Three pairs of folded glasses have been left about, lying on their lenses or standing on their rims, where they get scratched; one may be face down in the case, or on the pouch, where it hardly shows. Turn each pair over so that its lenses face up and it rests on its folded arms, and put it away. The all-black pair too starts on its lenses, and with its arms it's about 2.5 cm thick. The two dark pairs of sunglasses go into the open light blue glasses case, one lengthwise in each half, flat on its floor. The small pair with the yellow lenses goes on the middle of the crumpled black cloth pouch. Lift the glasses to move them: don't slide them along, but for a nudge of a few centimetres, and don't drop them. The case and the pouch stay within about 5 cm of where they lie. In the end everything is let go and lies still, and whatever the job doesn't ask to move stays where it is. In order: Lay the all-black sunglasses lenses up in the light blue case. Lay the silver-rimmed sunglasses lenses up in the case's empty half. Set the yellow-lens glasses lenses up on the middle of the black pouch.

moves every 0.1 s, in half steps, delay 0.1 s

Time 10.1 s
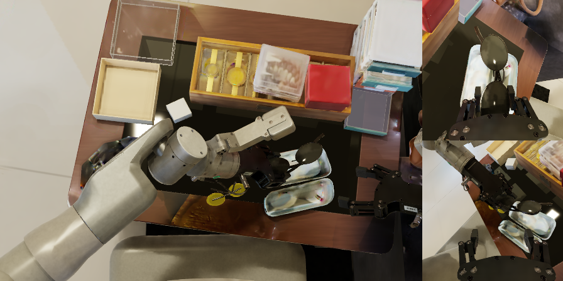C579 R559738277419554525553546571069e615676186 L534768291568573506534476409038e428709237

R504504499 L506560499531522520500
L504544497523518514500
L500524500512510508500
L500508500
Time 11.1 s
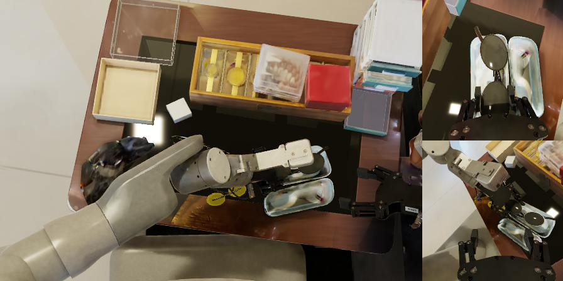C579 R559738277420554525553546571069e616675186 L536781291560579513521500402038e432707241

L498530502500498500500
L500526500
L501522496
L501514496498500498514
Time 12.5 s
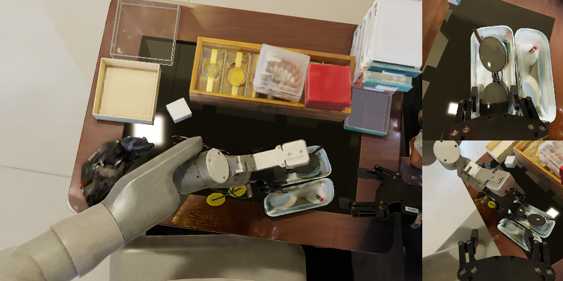C579 R559738277420554525553546571069e616675186 L535788292560579513522499402048e434707241

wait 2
L500476500
L500452500500502500500
L493422507503512504500
L482404514504522507500
L444432528506526509500
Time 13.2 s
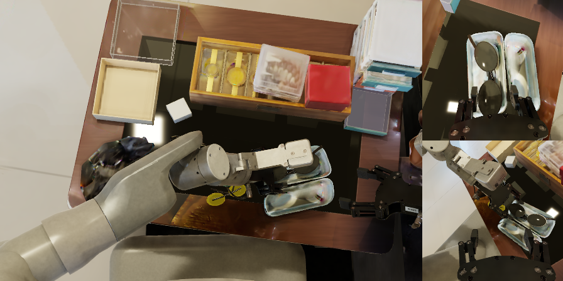C579 R559738277420554525553546571069e616675186 L534777290559581508516498401048e430705244

L406468538506526511500
L382494543505524513500
L385498544505526513500
L382502543505526513500
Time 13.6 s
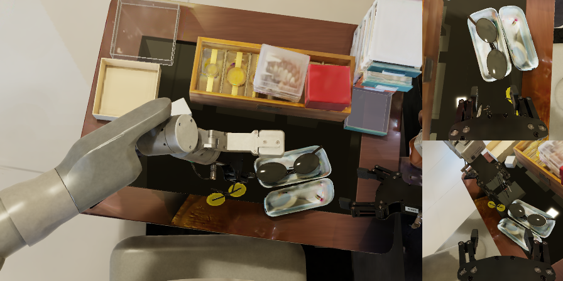C579 R559738277420554525553546571069e616675186 L517771294554584497495499400048e418696252

L383500545505524513500
L386502542505522513504
L392502539504522511500
L421516531502518510500
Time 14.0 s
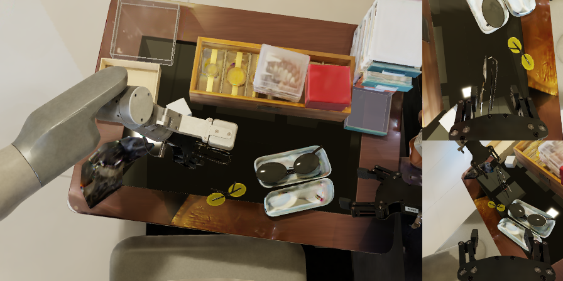C579 R559738277420554525553546571069e616675186 L494771300545588489476500403050e410687257

L448530525502514510500
L480518510501508506500
L495502507
L501498506
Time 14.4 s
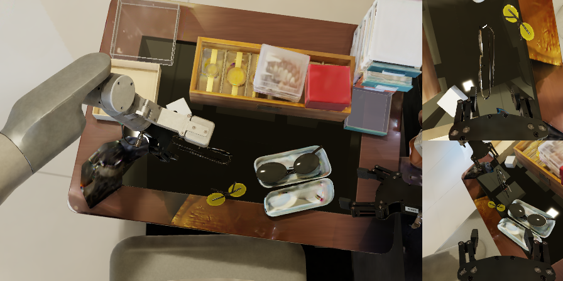C579 R559738277420554525553546571069e616675186 L485775303540591485468499405051e409685258

L501498506
L499498506
L499498506
hold
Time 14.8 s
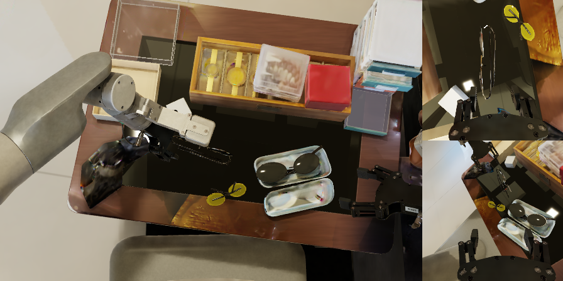C579 R559738277420554525553546571069e616675186 L485775304540591486468499405051e409685259

hold
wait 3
L505520503500502500500
L512540508500506500500
L516550501
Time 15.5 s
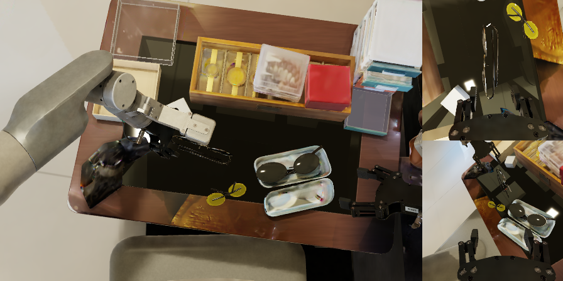C579 R559738277420554525553546571069e616675186 L485777305539591486466500406051e411686259

L520552496500504500500
L516544490
L514534489
L509522492498500498494
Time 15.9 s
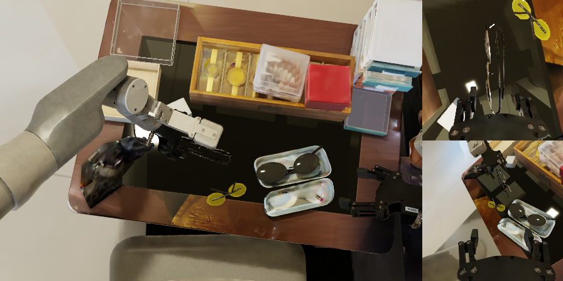C579 R559738277420554525553546571069e616675186 L489786305539591485464500407051e418689261

L505514493498500498494
L503508495500498500488
L503504495500498500488
L501502496498500500488
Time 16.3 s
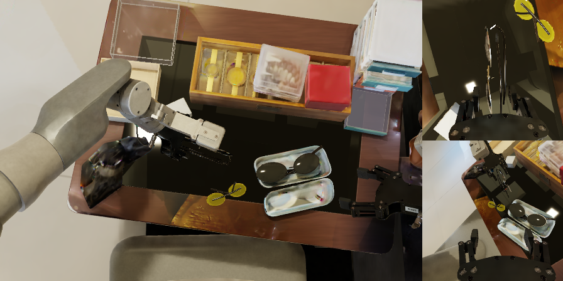C579 R559738277420554525553546571069e616675186 L490788305539591485464500407040e420690260

L499502496498500500488
L502502498500500500488
L502502498500500500488
L500502498500500500489
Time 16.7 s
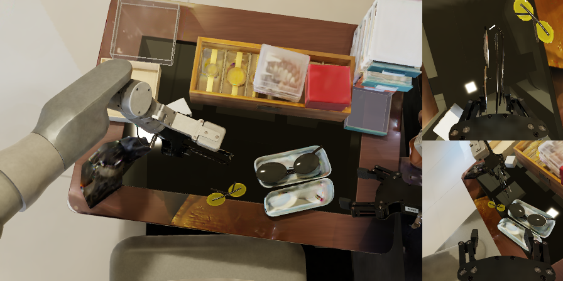C579 R559738277420554525553546571069e616675186 L490789305539591485464500407025e420690260

L500502498500500500490
L500502498500500500491
L500502498500500500504
R484500503500496498500 L500480498506502499500
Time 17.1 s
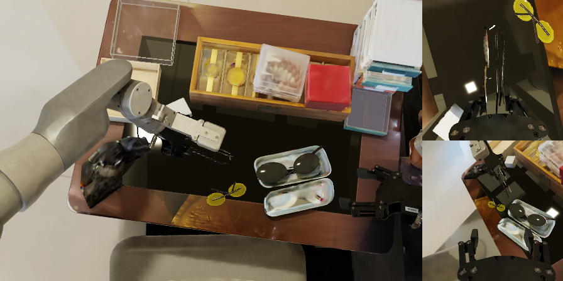C579 R559738277420554525553546571069e616675187 L490789305539591485464500407024e419690260

R471502508499492494500 L500460500514504497500
R456500513500486492500 L501444504532508495500
R446500515502482491500 L501434506547510492500
R435500520502480489500 L506434489553512491500
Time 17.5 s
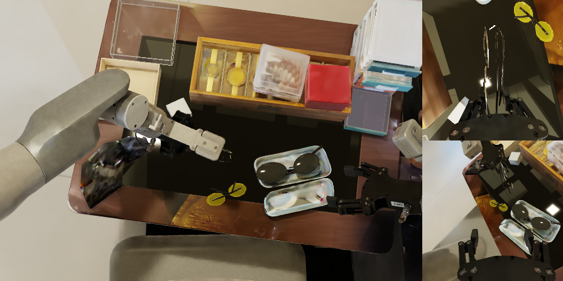C579 R553740278421558519550544574069e617676192 L490780306541591500461517410024e410687256

R427502523501478487500 L508436478553512491500
R424500526502476489500 L519440465553514489500
R422500526504476489500 L522446461553514491500
R422504526504478489500 L528454449551512491500
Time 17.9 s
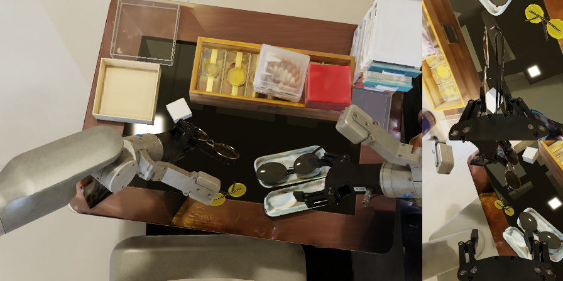C579 R539742281425566506542540581069e617682206 L493767303549581533456555429024e396685246

R421506523502478489500 L532458446551512491500
R432512518502480491500 L533466444549514492500
R441516512503482493500 L532470446547512492500
R456520505501486494500 L525478454535510493500
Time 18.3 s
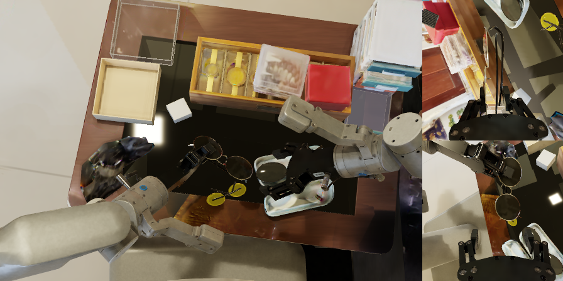C579 R525746284431572495532537587069e611689219 L500757295557558558455581462024e392686238

R465520501499490494500 L522484461527508494500
R482512502500494498500 L511492483516502497500e503514483
R490500502 L504504491
R496498503
